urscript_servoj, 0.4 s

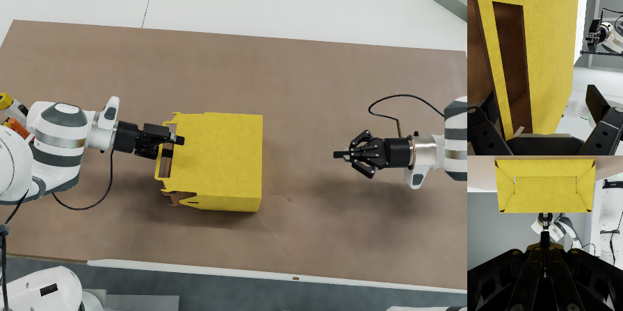R joints -11 5 -4 -141 72 89 33, 423 -250 142, -2 98 -19, -100 -2 0, 0. L joints 25 -8 -33 -148 -83 107 50, 413 156 132, 3 -93 -37, -1 -37 93, 87. Camera 8 1 965, 43 2 -90, 7 -100 2
servoj([-0.1921, 0.0823, -0.0673, -2.4555, 1.2517, 1.5510, 0.5748]) # right
rq_move(255) # right
servoj([0.4317, -0.1431, -0.5675, -2.5793, -1.4477, 1.8643, 0.8752]) # left
rq_move(1) # left

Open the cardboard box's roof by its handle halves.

servoj([0.4282, -0.1505, -0.5704, -2.5772, -1.4472, 1.8619, 0.8474]) # left
rq_move(117) # left
